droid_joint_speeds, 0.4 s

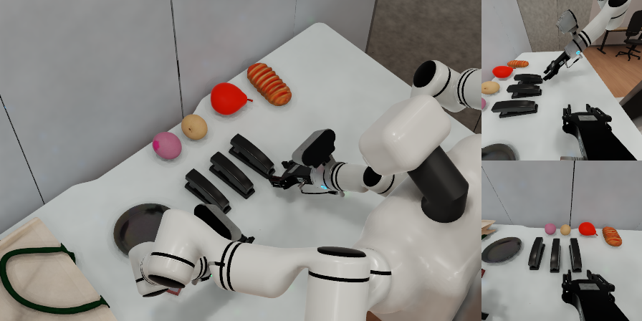R joints 54 108 0 84 -8 -72 -58, 407 -88 44, 75 7 -66, 9 -100 0, 47. L joints -56 -85 -157 50 -33 55 327, 293 92 57, -4 -77 -64, -100 4 0, 47. Camera -230 621 1426, 43 -39 -82, -68 -74 0

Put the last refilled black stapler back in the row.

[0.11, -0.19, 0.11, 0.57, 0.23, -0.31, -0.14, 0.24, 0.00, 0.00, 0.00, 0.00, 0.00, 0.00, 0.00, 0.25]
